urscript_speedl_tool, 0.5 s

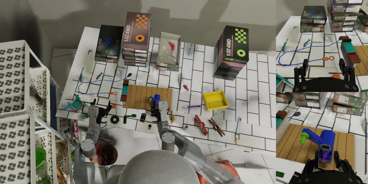R 123 1148 392, -10 49 87, 99 0 12, 33. L -168 1111 394, 14 27 95, 99 0 -15, 69. Camera 1236, 1 93 38, 100 -2 0

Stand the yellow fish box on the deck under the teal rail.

speedl(in_tool([-0.015, 0.117, -0.022, 0.41, -0.19, -0.46]), a=5) # right
rq_move(154) # right
speedl(in_tool([0.000, 0.000, 0.000, 0.00, 0.00, 0.00]), a=5) # left
rq_move(0) # left
